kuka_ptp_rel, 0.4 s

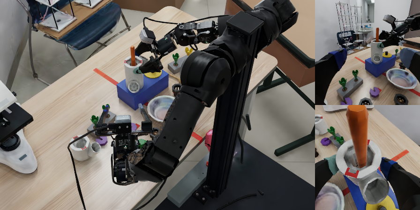R joints 40 29 -60 68 41 21 -4, 387 8 166, 48 74 -47, 84 -55 1, 64. L joints 5 -60 42 71 -28 -19 -78, 233 208 230, 70 -67 24, -69 -72 -1, 89. Camera -372 735 1126, 45 -50 -74, -74 -67 0

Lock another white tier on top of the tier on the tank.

R: PTP_REL {A1 -7.24, A2 -1.39, A3 2.37, A4 11.35, A5 -0.59, A6 -23.16, A7 -6.13}
R: GRIP(23.0)
L: GRIP(89.8)
